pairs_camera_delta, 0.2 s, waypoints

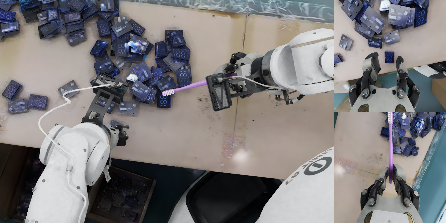R 119 -72 944, -58 6 82, -25 -96 -10, 10. L -123 31 977, 14 -18 97, 92 38 -6, 45. Camera 1009, 0 -18 -98

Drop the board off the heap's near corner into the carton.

R: position x=+0 y=+0 z=+0 rotation rx=+0.0 ry=+0.0 rz=-0.1 grip=-10 | L: position x=+2 y=+4 z=+11 rotation rx=-0.3 ry=+0.2 rz=+0.1 grip=+1
